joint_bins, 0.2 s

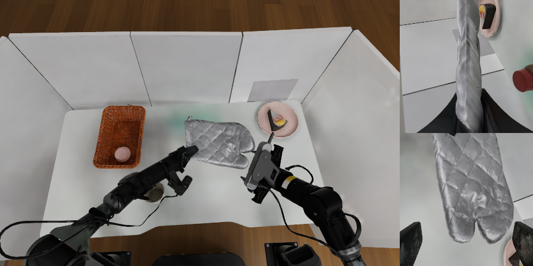R joints 17 59 -58 20 51 -60, 260 -153 349, 56 45 -70, 82 -41 39, 77. L joints -31 89 -44 49 -31 60, 341 11 270, 59 -75 -30, -11 30 -95, 14. Camera 66 9 1006, 42 -3 -91, -4 -100 1

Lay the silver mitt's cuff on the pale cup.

112 132 141 141 133 130 198 141 142 115 167 107 136 0
